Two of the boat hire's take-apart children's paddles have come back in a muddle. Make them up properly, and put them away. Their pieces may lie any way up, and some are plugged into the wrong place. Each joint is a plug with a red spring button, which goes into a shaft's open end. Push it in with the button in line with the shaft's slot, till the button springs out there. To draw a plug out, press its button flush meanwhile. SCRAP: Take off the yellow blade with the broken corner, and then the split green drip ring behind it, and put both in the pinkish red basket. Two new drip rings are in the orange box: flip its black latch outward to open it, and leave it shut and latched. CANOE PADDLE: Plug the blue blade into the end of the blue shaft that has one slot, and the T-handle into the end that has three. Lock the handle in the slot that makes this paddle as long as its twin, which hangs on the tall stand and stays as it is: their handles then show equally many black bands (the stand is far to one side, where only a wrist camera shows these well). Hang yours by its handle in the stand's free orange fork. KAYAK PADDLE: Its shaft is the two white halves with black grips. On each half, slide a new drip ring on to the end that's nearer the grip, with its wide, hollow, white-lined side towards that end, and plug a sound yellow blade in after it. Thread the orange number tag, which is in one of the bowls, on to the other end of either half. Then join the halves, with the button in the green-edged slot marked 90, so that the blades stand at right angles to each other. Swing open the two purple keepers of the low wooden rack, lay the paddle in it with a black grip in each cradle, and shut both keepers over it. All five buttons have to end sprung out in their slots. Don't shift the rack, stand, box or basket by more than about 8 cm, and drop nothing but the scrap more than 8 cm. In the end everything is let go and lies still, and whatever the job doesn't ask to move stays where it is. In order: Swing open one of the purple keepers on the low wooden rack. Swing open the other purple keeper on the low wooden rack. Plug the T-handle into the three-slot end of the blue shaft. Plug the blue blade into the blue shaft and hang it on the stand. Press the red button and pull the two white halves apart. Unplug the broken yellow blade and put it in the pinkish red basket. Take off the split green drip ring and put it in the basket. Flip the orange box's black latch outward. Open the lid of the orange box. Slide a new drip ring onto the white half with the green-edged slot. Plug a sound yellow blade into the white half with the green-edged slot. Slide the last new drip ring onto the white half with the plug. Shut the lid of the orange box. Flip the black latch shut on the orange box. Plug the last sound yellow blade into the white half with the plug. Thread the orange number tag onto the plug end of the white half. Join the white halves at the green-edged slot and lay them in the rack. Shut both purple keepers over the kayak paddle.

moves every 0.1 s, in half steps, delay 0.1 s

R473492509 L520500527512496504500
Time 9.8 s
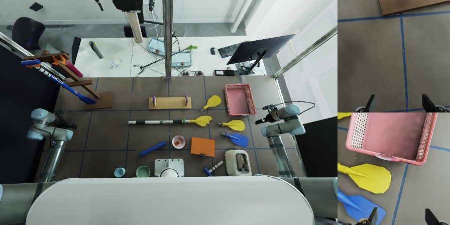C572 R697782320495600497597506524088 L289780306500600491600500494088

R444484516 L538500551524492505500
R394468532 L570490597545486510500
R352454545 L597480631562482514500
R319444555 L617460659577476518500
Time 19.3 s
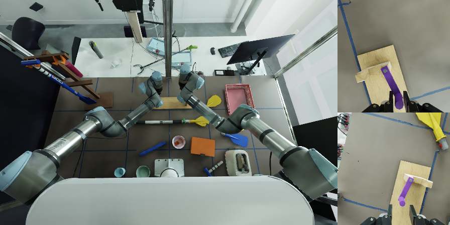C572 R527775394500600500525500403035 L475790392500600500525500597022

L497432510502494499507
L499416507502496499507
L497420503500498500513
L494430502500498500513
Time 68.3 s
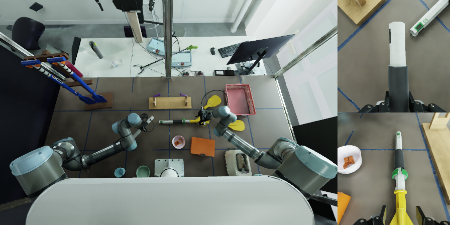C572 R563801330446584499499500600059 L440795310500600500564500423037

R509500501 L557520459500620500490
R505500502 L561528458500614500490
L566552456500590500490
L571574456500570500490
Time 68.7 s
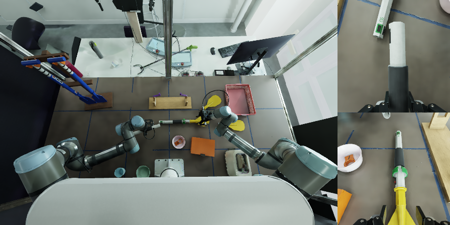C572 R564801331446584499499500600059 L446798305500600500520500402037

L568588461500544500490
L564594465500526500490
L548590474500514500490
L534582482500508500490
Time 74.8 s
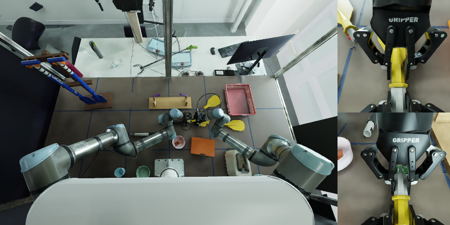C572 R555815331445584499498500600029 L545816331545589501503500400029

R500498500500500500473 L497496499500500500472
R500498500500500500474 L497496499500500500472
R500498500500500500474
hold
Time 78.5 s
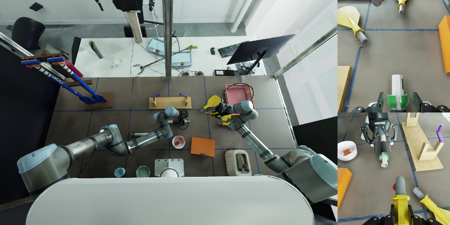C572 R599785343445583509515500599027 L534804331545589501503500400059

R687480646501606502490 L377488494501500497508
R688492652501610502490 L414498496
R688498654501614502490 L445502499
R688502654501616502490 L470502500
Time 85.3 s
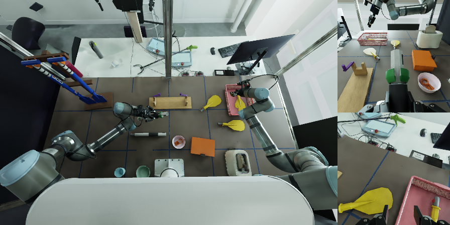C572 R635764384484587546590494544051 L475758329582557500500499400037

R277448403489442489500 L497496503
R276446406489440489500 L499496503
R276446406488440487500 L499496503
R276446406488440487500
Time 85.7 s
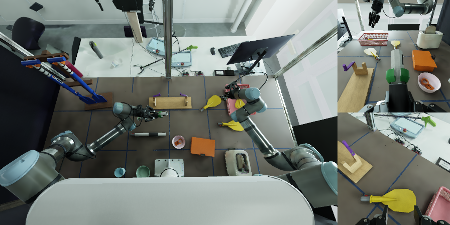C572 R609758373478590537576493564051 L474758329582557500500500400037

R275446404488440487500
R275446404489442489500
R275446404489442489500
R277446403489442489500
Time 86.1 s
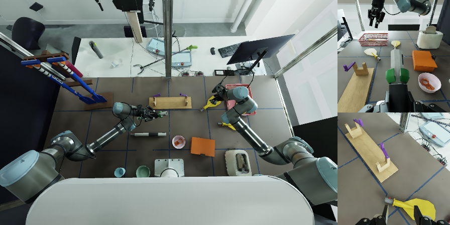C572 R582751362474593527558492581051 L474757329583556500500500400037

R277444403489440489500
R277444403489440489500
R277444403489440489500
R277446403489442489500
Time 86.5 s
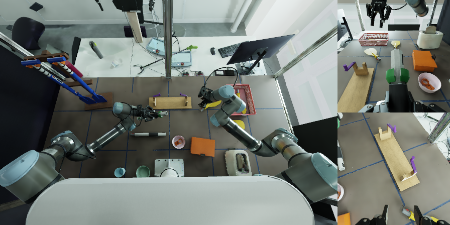C572 R555745351473595516536494593051 L474757329582557500501500400037

R277446403489442489500
R274452407489446489500
R272460412489450489500
R271478421493460492511
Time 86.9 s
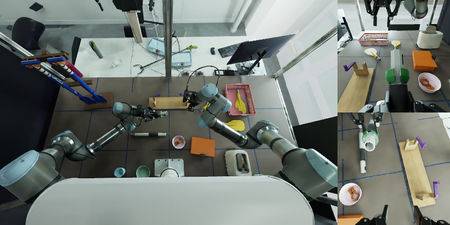C572 R528738340475597506513497599051 L474757329582557500501500400037

R268492429493470494511
R283506440496480495518
R298514451497488497518
R335516462499494498513
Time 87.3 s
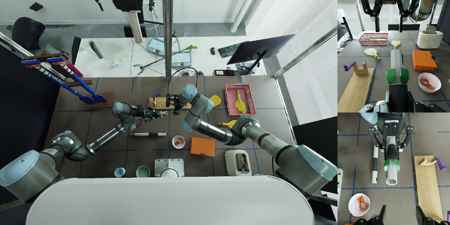C572 R505737333477597501502499600061 L474757329582557500501500400037

R369516471500498500510
R410512481500498500505
R445508488
R468506491
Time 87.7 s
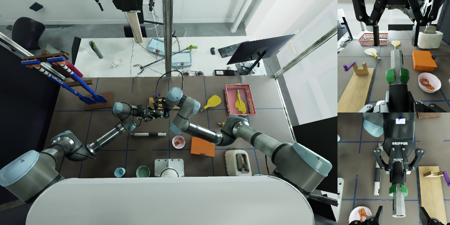C572 R488739330477597500500500600071 L474757329582557500501500400037

R482502494
R490502496
R493500499
R495500498
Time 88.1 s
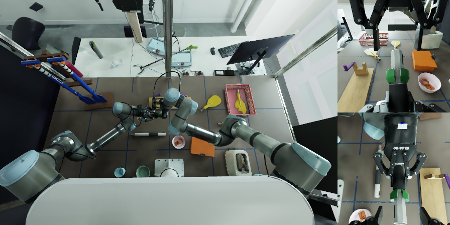C572 R486740329478597500500500600072 L474757329582557500500500400037

hold
hold
hold
hold
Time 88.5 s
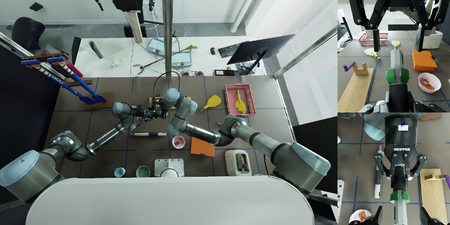C572 R485740329477597500500500600072 L474757329582557500500500400037

hold
R496522502
R492542501
R487562501
R486576502
R486572502499500498500
R487568501
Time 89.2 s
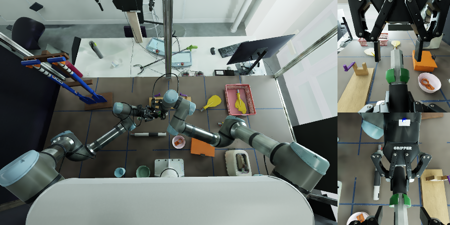C572 R483746329477597500500500600072 L474757329582557500500500400037

R490554502
R494544500
R496530502499500498460
R498522501499500498460
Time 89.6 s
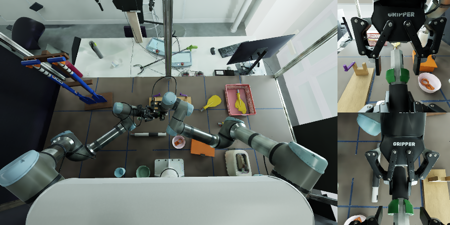C572 R481752329478597500499500600072 L474757329582557500500500400037

R500514500499500498460
R502508499
R502504499499500498460
R504500500500500500460
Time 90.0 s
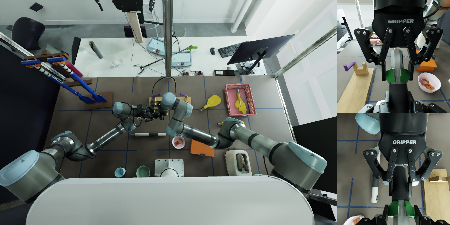C572 R481754329478598500499500600050 L474757329582557500500500400037

R504500500500500500460
R503500501500500500460
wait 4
R524488501
R544476501
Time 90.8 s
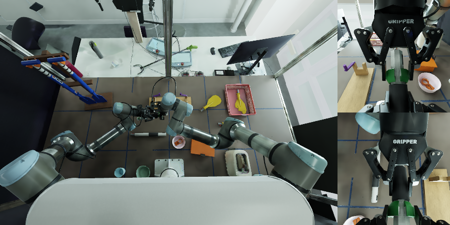C572 R482754329478598500499500600050 L474757329582557500500500400037

R565462501
R581452502
R584450500
R582450501
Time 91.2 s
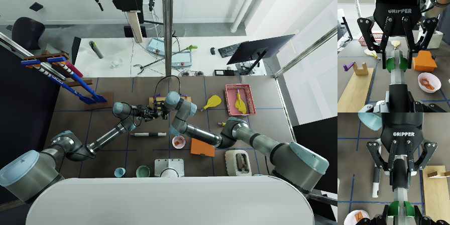C572 R490749329478598500499500600050 L474757329582557500500500400037

R572456501
R561462501
R548470500
R537476500
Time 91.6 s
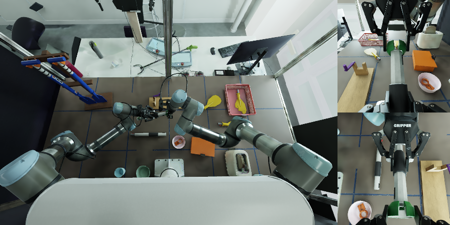C572 R498744329478598500499500600050 L474757329582557500500500400037

R524484501
R513490501
R507494501
R503496501
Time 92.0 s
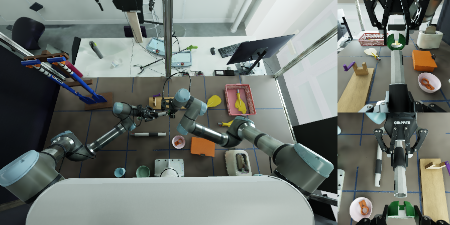C572 R501743329478598500499500600050 L474757329582557500500500400037

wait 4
R528500506
R557500511
R608502521
R651504531
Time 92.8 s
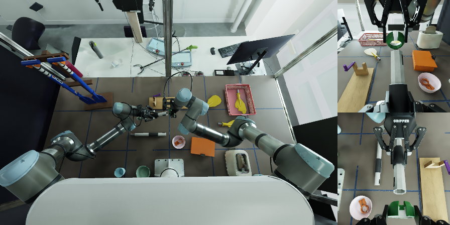C572 R505742330478598500499500600050 L474757329582557500500500400037

R685516539498504496490
R707526545498508496490
R715538550500510494490
R720548552499514492490
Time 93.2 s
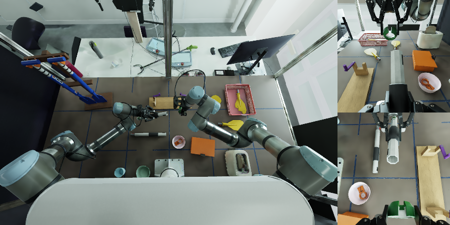C572 R524744334479598500501500600050 L474757329582557500500500400037

R721556554498516490490
R722560556498518490490
R722564556498518490490
R722566556498518490490
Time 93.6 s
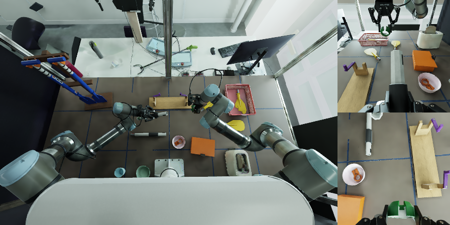C572 R551750341483599500507501600050 L474757329582557500500500400037

R723568558498518490490
R723570558497520488490
R723570558497520488490
R724570557497520488490
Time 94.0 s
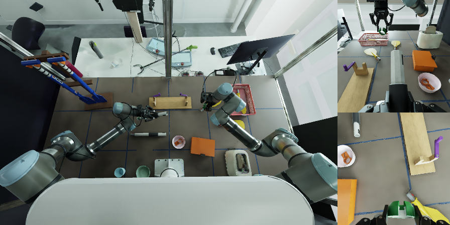C572 R577758348487599501515501599050 L474757329582557500500500400037

R724570557497520488490
R724570557497520488490
R724570557498520490490
R724570557498520490490
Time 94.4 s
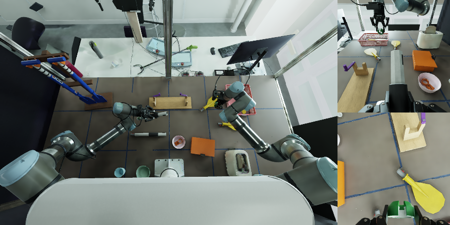C572 R604766355492600501523501597050 L474757329582557500500500400037

R722572556498518490490
R719574555498518490490
R705588552498516490490
R694602550498514490490
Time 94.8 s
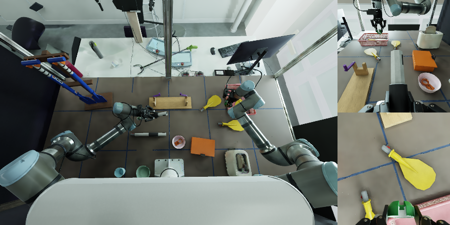C572 R630774362496600500531501595050 L474757329582557500500500400037

R670622545499510492490
R649640541500508494490
R625646535
R607646530
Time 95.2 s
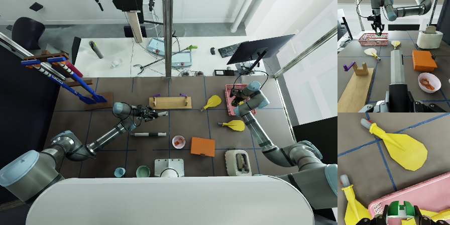C572 R653790369500600500536500593050 L474757329582557500500500400037

R581626523
R560606519
R539572512
R523546508
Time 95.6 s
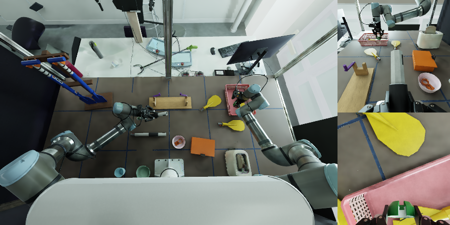C572 R662803371501600500536500593050 L474757329582557500500500400037

R510526504
R503514503
R500508500
R498504501
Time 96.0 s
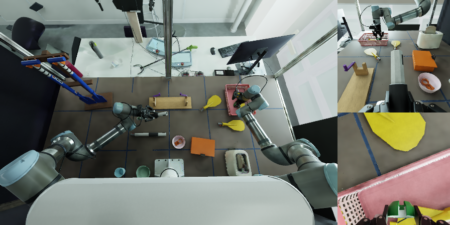C572 R664807372501600500536500593050 L474757329582557500500500400037

hold
hold
hold
R500500500500500500525
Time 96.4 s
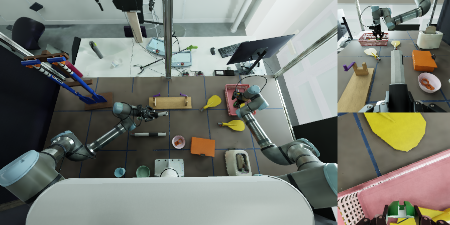C572 R664808372501600500536500593050 L474757329582557500500500400037

R500498500501500502525
R500498500501500502525
R502496499500500500525
R502466499500500500524
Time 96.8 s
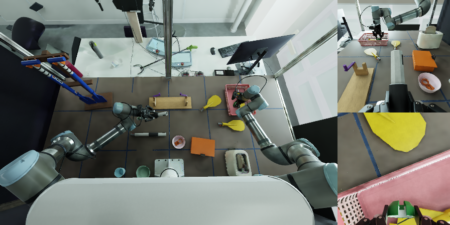C572 R664808372500600500536500593060 L474757329582557500500500400037

R504436498500500500507
R503382497
R501338497
R475318471
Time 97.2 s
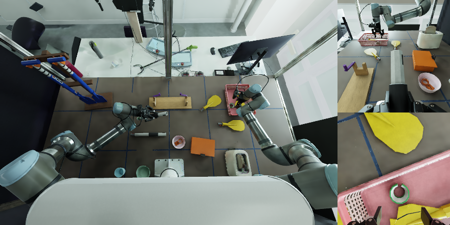C572 R664801372500600500536500593075 L474757329582557500500500400037

R447312444
R407348406
R376384376
R352428355
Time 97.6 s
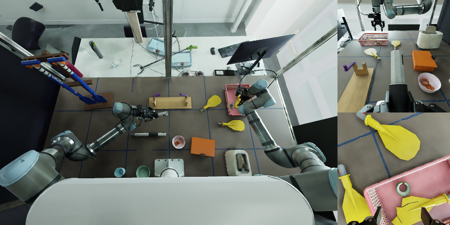C572 R656778365500600500536500593075 L474757329582557500500500400037

R336460342
R329480335
R327490331
R324496330
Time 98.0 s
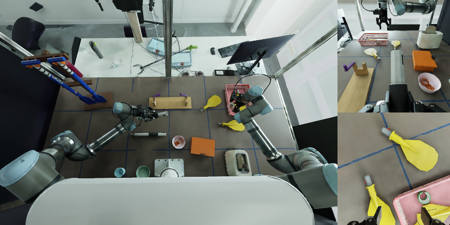C572 R639774349500600500536500593075 L474757329582557500500500400037

R326498329
R328502328504498498500
R333506324507498497500
R341514319516494496500
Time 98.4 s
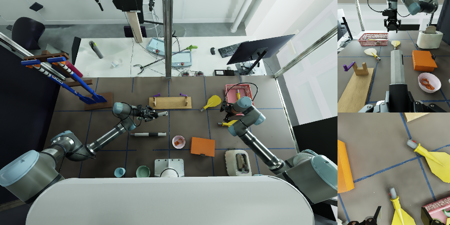C572 R615774327501600501536499593075 L474757329582557500500500400037

R348520314524490495500
R359530309536484492506
R368538305546480490506
R380544303554476489509
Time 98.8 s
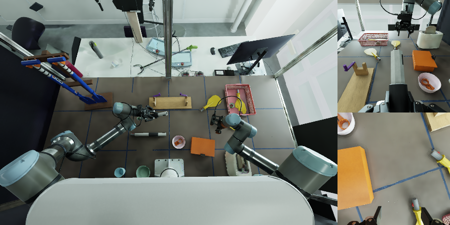C572 R599777307504599510532490594075 L474757329582557500500500400037

R388546301562474488509
R400544314561474490507
R409540330559476491505
R426530362547478494500
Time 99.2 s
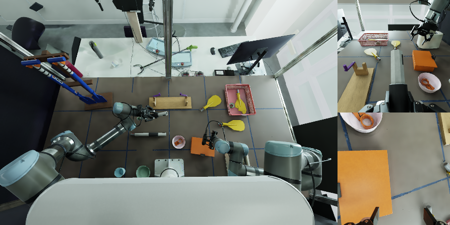C572 R584785281509593536520463591084 L474757329582557500500500400037

R439522389539482495500
R459514426525488498500
R475506454516492498500
R486502476509496501500
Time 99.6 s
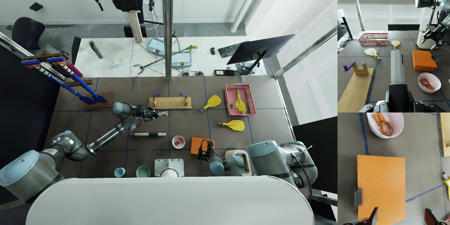C572 R578788269508586550513450585086 L474757329582557500500500400037

R493500488
R496498495
hold
hold
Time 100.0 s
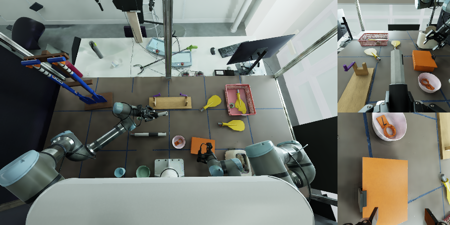C572 R577788267507585552512448585086 L474757329582557500500500400037

hold
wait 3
R500526504
R495554509
R493576509499498498500
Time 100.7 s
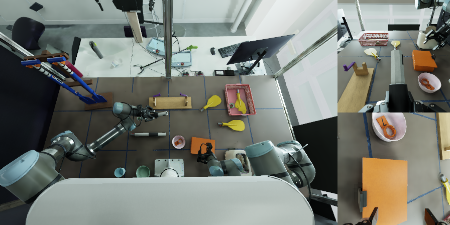C572 R577788267507585552512448584086 L474757329582557500500500400037

R491590510
R490578491
R490562471
R490548454
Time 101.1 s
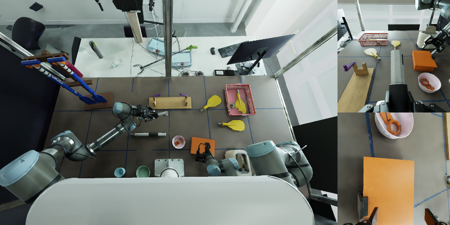C572 R576797268507585552511448585086 L474757329582557500500500400037

R489540442
R490538439
R492538438
R492532449
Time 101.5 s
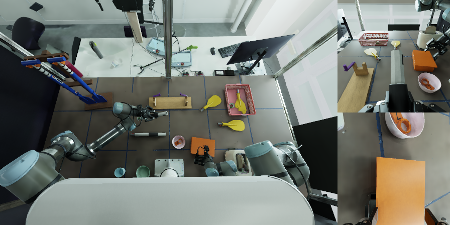C572 R575803261507585552511448585086 L474757329582557500500500400037

R493528457
R511508478
R528490495
R554492504
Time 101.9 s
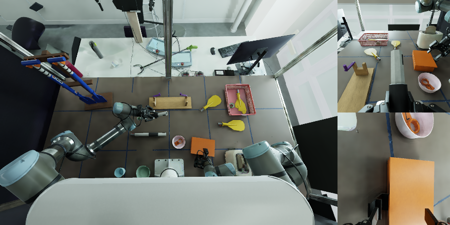C572 R574805257507585552511448585086 L474757329582557500500500400037

R575500508
R564524515
R551544520
R534544531
